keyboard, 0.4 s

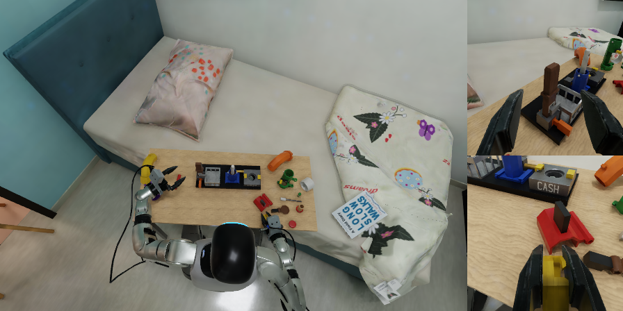R 159 1093 308, -30 30 91, 95 -2 32, 19. L -209 963 446, 77 0 63, 63 0 -77, 59. Camera 1226, 2 87 48, 100 -2 0

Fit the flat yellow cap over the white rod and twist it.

R> a40 r13 w10 k9 q24 l14 x19
